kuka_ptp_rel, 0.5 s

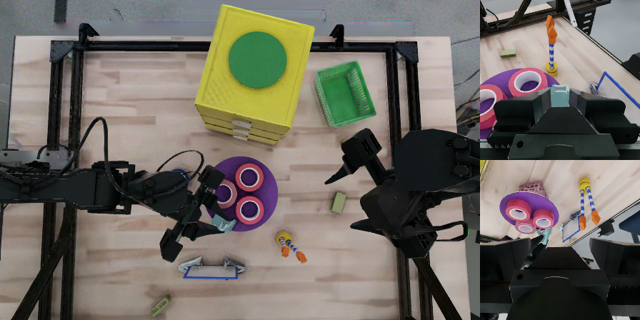R joints -4 68 74 -64 -19 -28, -34 -177 265, -29 53 -80, -87 -49 -1, 78. L joints -2 91 48 9 24 -165, -88 31 152, -44 -74 -50, -86 50 1, 22. Camera 1 3 699, 8 -2 -100, 0 -100 2

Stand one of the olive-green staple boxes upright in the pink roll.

R: GRIP(79.0)
L: PTP_REL {A1 -0.08, A2 0.34, A3 -0.37, A4 0.92, A5 0.08, A6 -0.22}
L: GRIP(33.6)
